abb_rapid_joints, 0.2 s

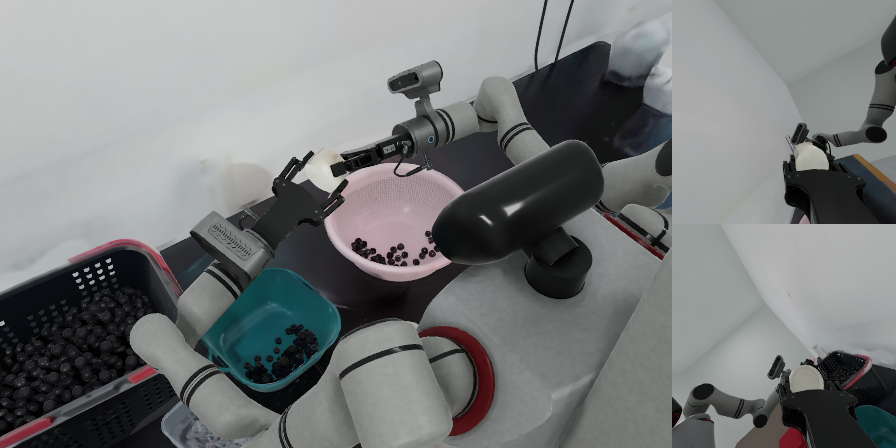R joints 48 118 -50 -54 -86 -99 137, 377 34 386, 1 100 10, 77 5 -64, 62. L joints -22 -113 69 69 61 86 -69, 375 47 386, 25 -94 23, -87 -33 -38, 57. Camera -227 448 1074, 55 -39 -74, -58 -82 0
T_ROB_R: MoveAbsJ [48.5,117.8,-50.0,-54.4,-85.9,-98.7,137.1], vmax, fine, tool0;
T_ROB_R: g_MoveTo 62.1;
T_ROB_L: MoveAbsJ [-21.6,-113.4,68.7,69.1,61.4,85.7,-68.6], vmax, fine, tool0;
T_ROB_L: g_MoveTo 57.4;

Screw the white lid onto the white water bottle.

T_ROB_R: MoveAbsJ [48.5,117.8,-50.0,-54.5,-85.9,-98.7,137.2], vmax, fine, tool0;
T_ROB_R: g_MoveTo 62.8;
T_ROB_L: MoveAbsJ [-21.6,-113.4,68.7,69.1,61.3,85.7,-68.6], vmax, fine, tool0;
T_ROB_L: g_MoveTo 42.5;
